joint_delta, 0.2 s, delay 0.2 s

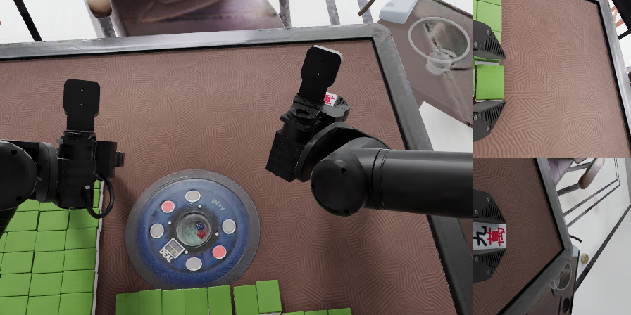R joints -82 -25 114 -82 -120 -24 -71, 651 -172 71, 72 -36 -60, -45 -89 0, 35. L joints -43 36 -33 -90 94 68 72, 579 265 37, 50 25 -83, 1 -96 -28, 56. Camera 161 28 752, 49 -3 -87, -7 -100 0

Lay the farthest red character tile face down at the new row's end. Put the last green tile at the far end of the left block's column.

R500500500500500500500465 L497513519493535511501501
